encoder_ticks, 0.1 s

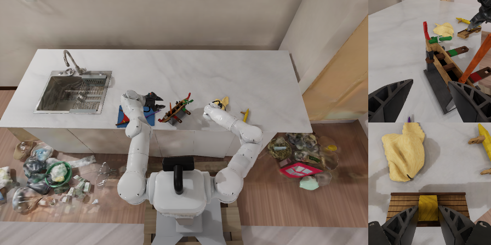R joints -5 -52 -14 -75 146 4 -67, 565 -265 68, 35 -30 -89, -59 -81 5, 24. L joints -2 -91 144 -31 162 -19 -81, 630 126 161, 27 -75 -60, -94 -33 0, 49. Camera -182 -29 1351, 48 1 -88, -2 -100 -2
1987,1458,1892,1199,3715,2095,1289,24,2021,1010,3683,1693,3888,1837,1127,49

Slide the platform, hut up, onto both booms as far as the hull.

2005,1486,1886,1145,3694,2162,1329,0,2021,1010,3683,1693,3888,1837,1127,50
